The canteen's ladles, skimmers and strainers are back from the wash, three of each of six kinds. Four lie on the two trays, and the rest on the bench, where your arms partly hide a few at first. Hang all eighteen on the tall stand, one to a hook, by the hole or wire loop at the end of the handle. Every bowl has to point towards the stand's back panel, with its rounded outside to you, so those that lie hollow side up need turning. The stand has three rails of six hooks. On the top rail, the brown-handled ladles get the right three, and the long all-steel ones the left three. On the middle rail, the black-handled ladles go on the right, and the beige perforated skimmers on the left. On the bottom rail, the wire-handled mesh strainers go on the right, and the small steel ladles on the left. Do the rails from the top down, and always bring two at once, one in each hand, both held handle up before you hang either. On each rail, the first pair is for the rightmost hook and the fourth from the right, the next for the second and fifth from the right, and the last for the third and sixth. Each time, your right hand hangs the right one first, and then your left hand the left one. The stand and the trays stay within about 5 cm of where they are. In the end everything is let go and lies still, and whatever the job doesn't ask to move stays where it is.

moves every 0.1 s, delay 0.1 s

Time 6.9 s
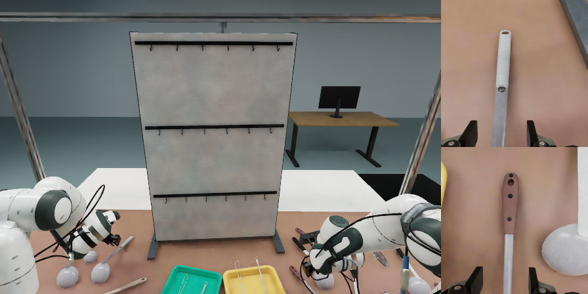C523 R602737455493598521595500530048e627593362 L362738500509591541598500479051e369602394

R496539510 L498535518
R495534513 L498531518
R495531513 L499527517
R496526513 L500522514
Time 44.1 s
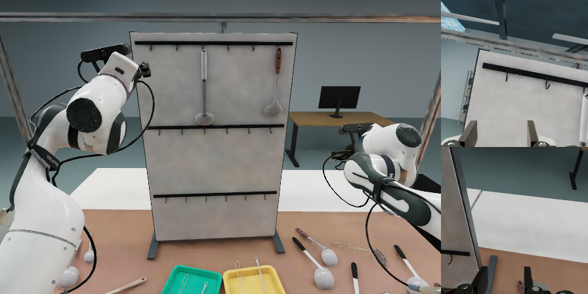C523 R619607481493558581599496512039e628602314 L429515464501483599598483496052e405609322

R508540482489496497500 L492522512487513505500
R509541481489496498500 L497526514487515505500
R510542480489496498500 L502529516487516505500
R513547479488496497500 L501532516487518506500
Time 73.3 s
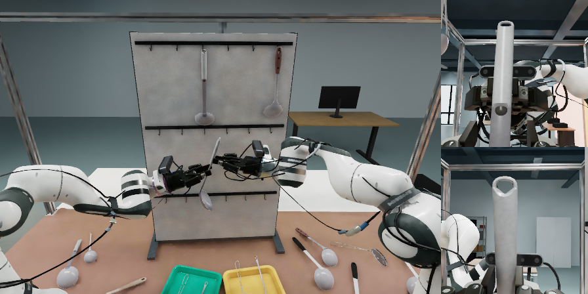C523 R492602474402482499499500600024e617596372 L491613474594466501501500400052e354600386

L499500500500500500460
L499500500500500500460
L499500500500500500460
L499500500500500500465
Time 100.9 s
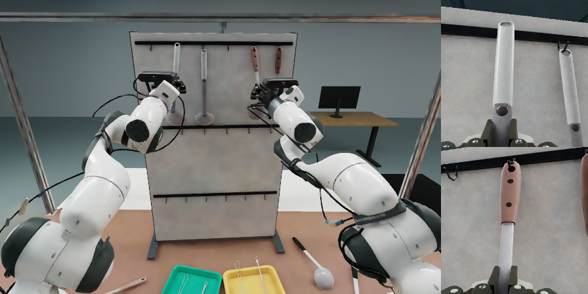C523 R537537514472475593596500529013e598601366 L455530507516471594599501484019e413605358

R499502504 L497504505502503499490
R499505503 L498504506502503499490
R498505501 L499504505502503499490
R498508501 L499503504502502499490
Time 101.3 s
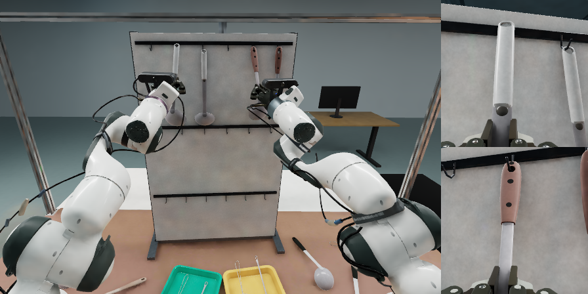C523 R537537515472475593596500529013e598601367 L454531509516471594599502484019e413605359

R498511501 L499502504502502499490
R499512502 L499502503501502499490
R500511502 L500501502502502499490
R500511502 L500500501502503499490
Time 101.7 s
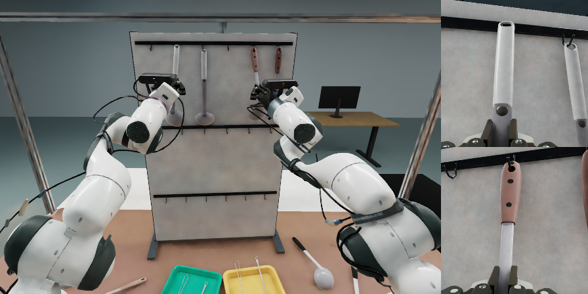C523 R537537515471474592595500530013e598601367 L454531510516471594599502484019e413605359

R499511503 L500499500502503499490
R499511503 L500499500502503499490
R499511503 L499499500501502499490
R500511503
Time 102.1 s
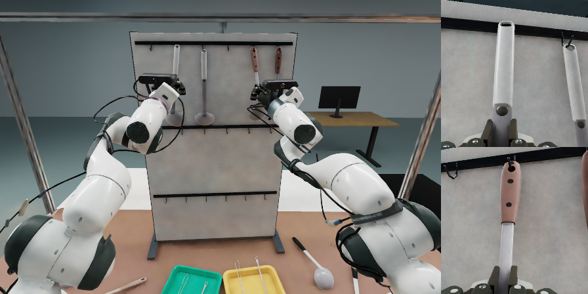C523 R537537515471473592595500530013e597602367 L454531509517470594599501483019e413605360

R500510503
R500509504
R500509504 L501502500
R500509504 L501502500
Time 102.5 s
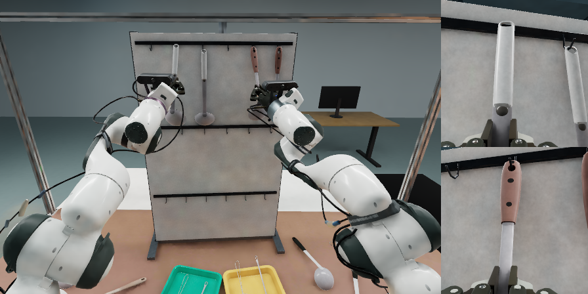C523 R537538514471472592595499530013e596602367 L454531510517469594598500482019e412605360

R500509504
R500509504
R500509504
R500509504
R500509504500500501535 L501501501
R500509504500500501535 L500502503
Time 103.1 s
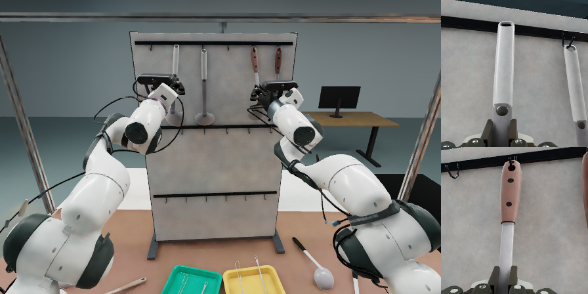C523 R537538514471472592595499530013e596602366 L454531510517469594598501482019e412605360

R501511500500500501535 L500503505
R502509496500500501526 L499504507501500500490
R504504491500501501513 L499504509
R504501487 L498504509
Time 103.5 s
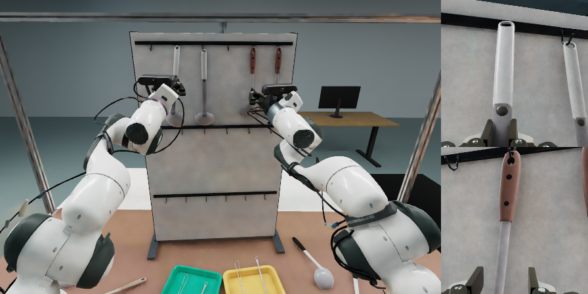C523 R537541515471473592596499530048e594603365 L454533511518469594598501482019e412605361

R504500485 L498504510
R504502486 L498503510
R505504487 L498502510
R505505488 L499501510
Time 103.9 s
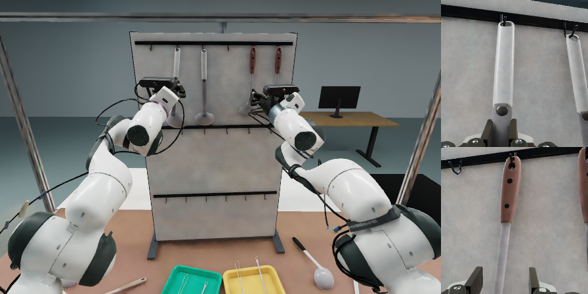C523 R538541511472473592596500529048e594602361 L454535513518469594598502482019e412605363

R505506488 L499498508
R505506488 L499496507
R505506487 L500499505
R505507487 L500502504
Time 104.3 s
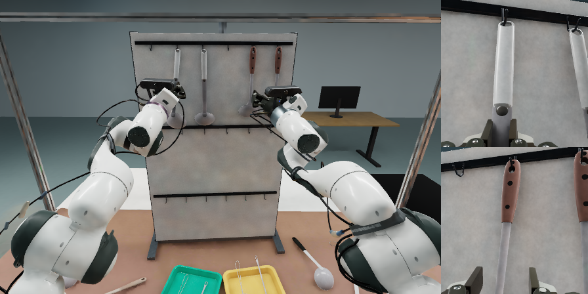C523 R539541507471472592596500530048e594602357 L454536515518469593598502482019e413606364

R504507488 L500505503
R504508488 L500509503
R504509488 L500509503
R505509488 L500509504
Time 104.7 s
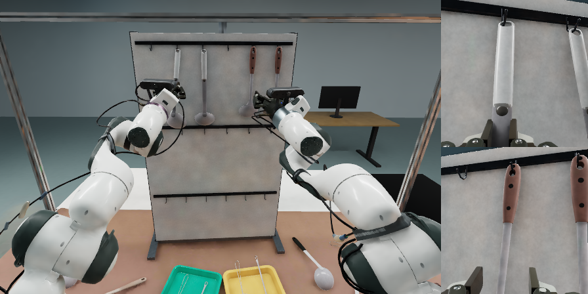C523 R540542504471472592595500530048e594602353 L454536515518468593598502482019e413606364

R505510489 L500508504
R504510490 L500508504
R503510492 L500508504
R503510492 L500508504
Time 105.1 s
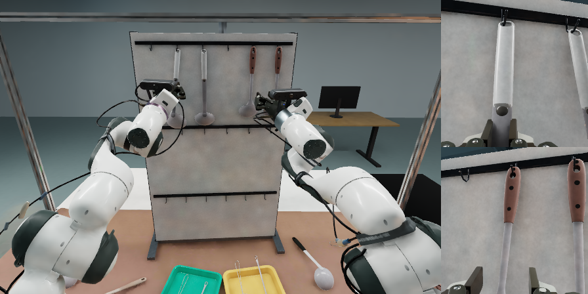C523 R541542500471472592595500530048e594602350 L454536515518468593598502482019e413606364

R503510492 L500508504
R503510493 L500508505
R502510496 L499508505
R501509498 L499508505
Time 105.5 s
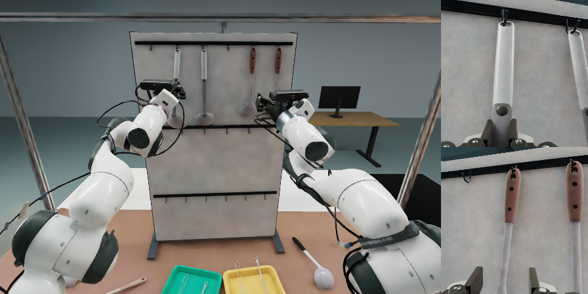C523 R542543498471472592595500530048e593602347 L454536515518468593598501481019e413606364

R501509500 L499508505
R500508500 L499508504
R500508500 L499508504
R500507500 L499508504
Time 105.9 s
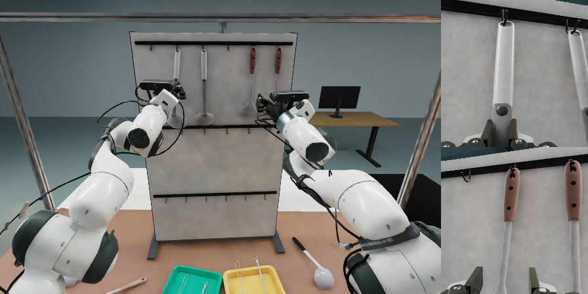C523 R542544498472472592596501530048e593602347 L454536515518468593598501481019e413606364

R500505500 L499508504
R500503500 L499508504
L499508504
L499508504
